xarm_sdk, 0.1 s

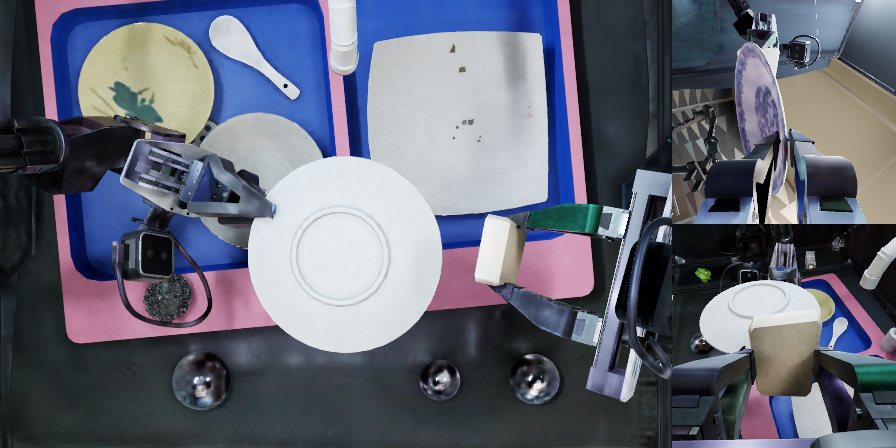R -28 -130 357, 21 83 -52, 97 -24 1, 36. L 4 53 279, -36 -73 58, 20 55 81, 5. Camera -2 0 859, -1 -1 -100, 0 -100 1
right.set_servo_cartesian([-27.9, -129.5, 357.2, 178.8, -58.8, 77.3])
right.set_gripper_position(490)
left.set_servo_cartesian([3.9, 52.9, 278.6, 54.3, -2.9, -23.9])
left.set_gripper_position(62)

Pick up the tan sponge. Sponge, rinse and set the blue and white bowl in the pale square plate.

right.set_servo_cartesian([-28.6, -126.7, 364.3, 179.6, -59.6, 76.5])
right.set_gripper_position(0)
left.set_servo_cartesian([2.3, 57.6, 279.4, 54.2, -0.1, -26.0])
left.set_gripper_position(0)
